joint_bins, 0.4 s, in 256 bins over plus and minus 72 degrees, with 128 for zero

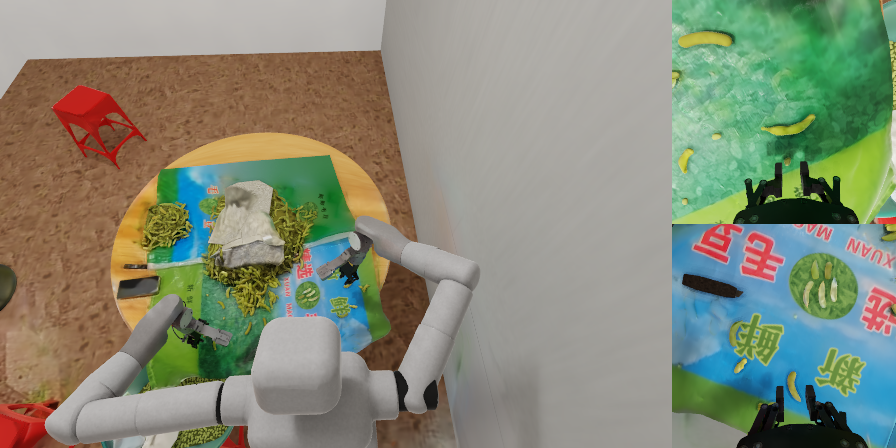R joints 101 32 -121 -85 34 9 61, 415 -114 103, -13 23 -96, 87 50 0, 24. L joints 82 84 -57 -117 11 5 -69, 254 404 34, 0 0 -100, -94 35 0, 20. Camera -83 -47 1302, 52 -3 -85, -6 -100 0

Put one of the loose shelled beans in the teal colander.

128 128 128 128 128 128 128 89 128 130 129 130 127 128 130 71
